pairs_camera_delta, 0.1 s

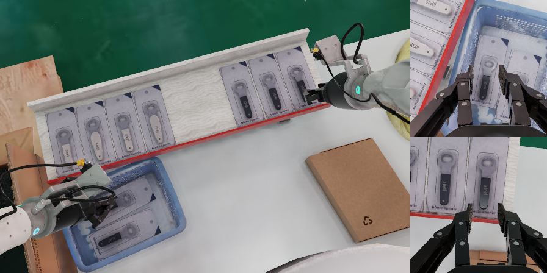R 250 -105 1103, -16 -9 98, 93 -35 12, 34. L -218 127 1069, 33 -7 94, 63 76 -17, 34. Camera 1201, 0 -28 -96

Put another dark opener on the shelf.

R: position x=+0 y=+0 z=+0 rotation rx=+0.1 ry=+0.0 rz=+0.1 grip=+1 | L: position x=-12 y=+17 z=+25 rotation rx=-0.2 ry=+0.6 rz=+3.9 grip=+1
